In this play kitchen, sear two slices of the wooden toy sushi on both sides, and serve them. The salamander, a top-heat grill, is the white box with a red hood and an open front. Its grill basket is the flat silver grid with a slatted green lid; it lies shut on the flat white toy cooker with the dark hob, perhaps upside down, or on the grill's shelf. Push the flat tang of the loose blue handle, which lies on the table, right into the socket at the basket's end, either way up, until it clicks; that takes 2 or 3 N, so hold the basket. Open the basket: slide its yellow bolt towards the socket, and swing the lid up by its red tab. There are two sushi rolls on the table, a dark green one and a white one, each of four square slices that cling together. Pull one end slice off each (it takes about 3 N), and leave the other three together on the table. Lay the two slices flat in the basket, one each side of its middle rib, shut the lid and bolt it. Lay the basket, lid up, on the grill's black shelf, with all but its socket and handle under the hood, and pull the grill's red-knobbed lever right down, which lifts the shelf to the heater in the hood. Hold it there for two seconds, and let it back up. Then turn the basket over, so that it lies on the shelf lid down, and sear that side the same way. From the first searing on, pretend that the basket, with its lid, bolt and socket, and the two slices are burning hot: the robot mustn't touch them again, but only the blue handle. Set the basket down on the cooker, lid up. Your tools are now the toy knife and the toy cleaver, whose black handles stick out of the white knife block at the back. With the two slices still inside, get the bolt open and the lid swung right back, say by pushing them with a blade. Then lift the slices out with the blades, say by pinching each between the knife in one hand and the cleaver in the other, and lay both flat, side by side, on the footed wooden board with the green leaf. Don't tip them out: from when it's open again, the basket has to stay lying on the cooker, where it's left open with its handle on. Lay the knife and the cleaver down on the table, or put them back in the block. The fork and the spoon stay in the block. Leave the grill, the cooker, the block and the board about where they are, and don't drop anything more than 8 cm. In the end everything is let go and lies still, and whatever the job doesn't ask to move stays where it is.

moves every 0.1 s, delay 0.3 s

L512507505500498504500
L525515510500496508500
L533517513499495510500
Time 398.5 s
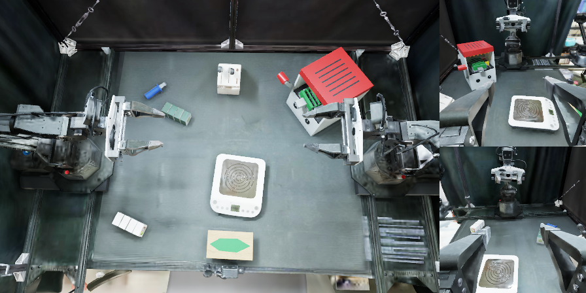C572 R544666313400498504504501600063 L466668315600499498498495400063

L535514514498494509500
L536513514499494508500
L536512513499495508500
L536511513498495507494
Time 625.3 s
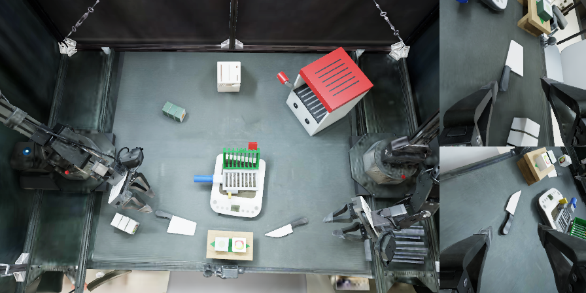C572 R571720263417553480446434552056 L449724280574552457502435424056

R500501503 L499491500
R499501502 L500498498
R499501501 L501500497
R499502501 L501501498
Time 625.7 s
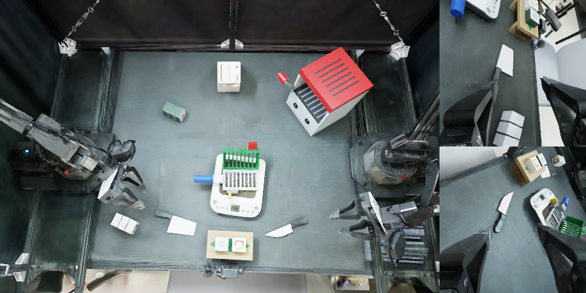C572 R572713263418553481446436554056 L447714281574553458502436423056

L501501498
L500502498
L500501498
hold
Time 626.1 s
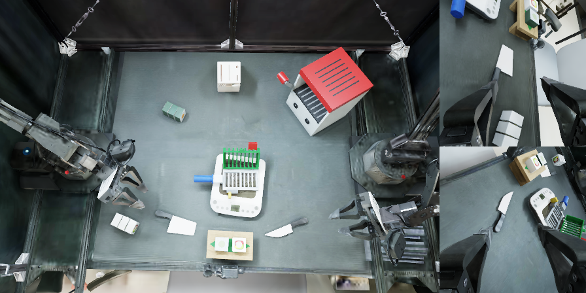C572 R572714264418554481446436554056 L447714281573553458502436423056

hold
hold
hold
hold
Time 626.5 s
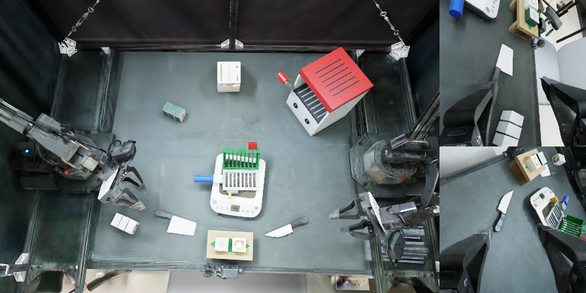C572 R572714264418554482446436554056 L447714281573554458502436423056

hold
hold
hold
hold
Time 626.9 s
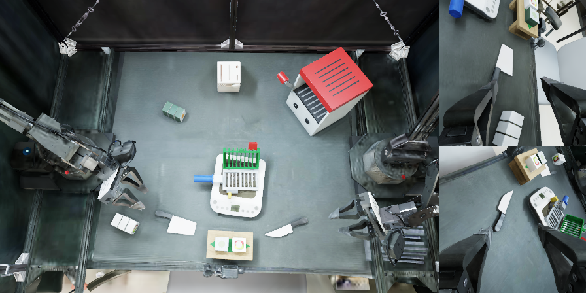C572 R572714264418554482446436554056 L447714281573554458502437423056

hold
hold
hold
hold
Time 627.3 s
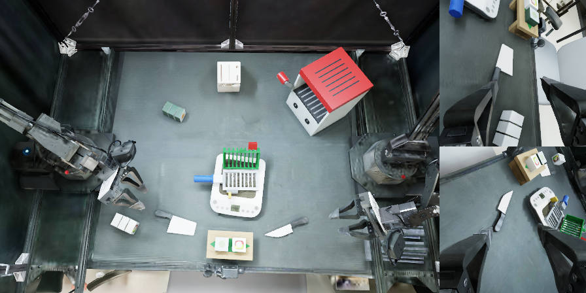C572 R572714264418554482446436554056 L447714281573554458502437423056

hold
hold
hold
hold
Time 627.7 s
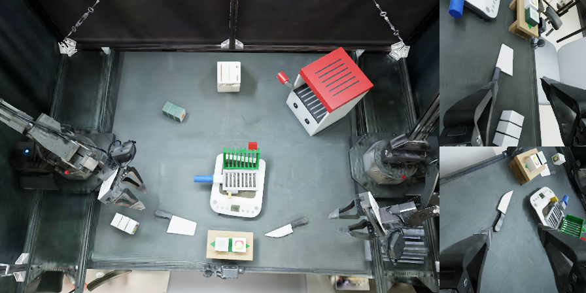C572 R572714264418554482446436554056 L447714281573554458502437423056

done
